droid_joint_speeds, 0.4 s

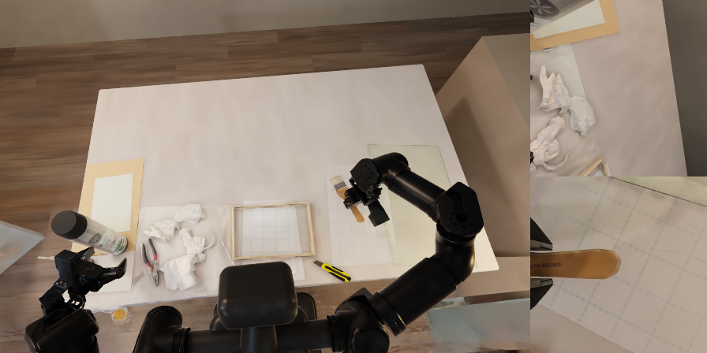R joints 67 -121 -49 -93 58 -65 20, 400 -368 91, 2 -1 -100, -33 94 -2, 28. L joints 36 29 74 -153 27 76 -67, 255 435 253, 74 -32 -59, -38 -92 2, 107. Camera 63 -27 1184, 40 -2 -92, -8 -100 -1

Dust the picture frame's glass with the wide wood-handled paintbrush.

[0.34, -0.03, 0.04, 0.46, 0.41, 0.34, -0.50, 1.00, 0.00, 0.00, 0.00, 0.00, 0.00, 0.00, 0.00, 0.00]
